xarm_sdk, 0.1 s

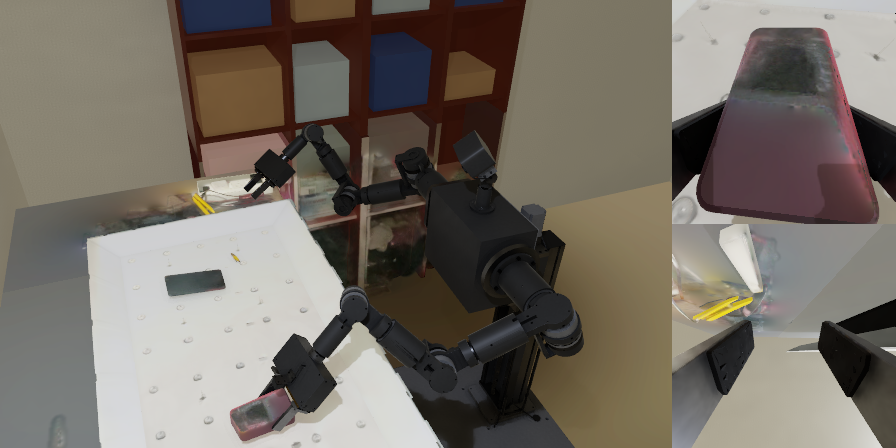R 602 -646 136, 80 22 -56, -24 97 3, 53. L 757 325 150, 69 13 -71, 16 -99 -2, 79. Base. Head -17 40. Camera 891 1180 1241, -26 -78 -56, -95 32 0
right.set_servo_cartesian([602.4, -645.6, 135.6, 176.9, 56.2, -168.7])
right.set_gripper_position(527)
left.set_servo_cartesian([757.5, 324.5, 150.5, -178.5, -44.6, 8.1])
left.set_gripper_position(783)
base.move(0.0, 0.0, 0.0)
head.move(-17.0, 40.1)

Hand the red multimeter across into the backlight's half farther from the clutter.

right.set_servo_cartesian([607.8, -675.1, 100.6, 178.2, 51.8, -168.4])
right.set_gripper_position(513)
left.set_servo_cartesian([761.8, 329.0, 139.9, -179.5, -44.8, 10.8])
left.set_gripper_position(380)
head.move(-17.0, 40.0)
